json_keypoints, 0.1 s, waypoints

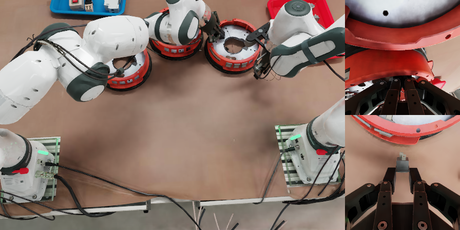R 276 -372 61, -2 1 -100, 54 -84 -2, 24. L 470 -240 50, 13 -55 -83, 96 -13 24, 0. Camera -249 8 1085, 34 -2 -94, -7 -100 0
{"right": {"points": [277.9, -373.5, 181.0, 263.7, -353.6, 61.5, 287.4, -390.5, 60.6]}, "left": {"points": [454.2, -174.4, 149.7, 479.4, -241.4, 52.8, 460.0, -238.7, 48.0]}}

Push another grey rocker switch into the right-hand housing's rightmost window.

{"right": {"points": [296.2, -362.3, 183.8, 291.0, -353.1, 63.8, 302.1, -370.3, 63.8]}, "left": {"points": [448.4, -164.6, 127.8, 470.3, -227.8, 27.6, 450.8, -224.8, 23.5]}}
